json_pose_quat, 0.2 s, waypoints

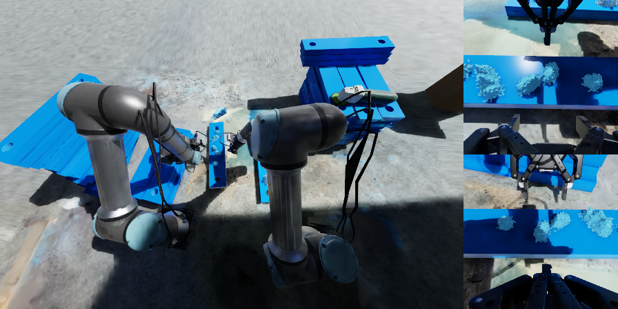R 501 104 52, -8 48 -87, 99 17 0, 0. L 473 277 39, 8 -49 -87, -99 -17 0, 88. Camera 73 -3 940, 41 9 -91, 11 -99 -5
{"right": {"position": [0.501, 0.104, 0.052], "rotation": [0.194, -0.623, -0.740, -0.164], "gripper": 0.000}, "left": {"position": [0.473, 0.277, 0.039], "rotation": [0.165, 0.739, -0.623, 0.195], "gripper": 0.088}}

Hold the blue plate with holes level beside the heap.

{"right": {"position": [0.501, 0.107, 0.036], "rotation": [0.195, -0.623, -0.740, -0.163]}, "left": {"position": [0.474, 0.274, 0.025]}}
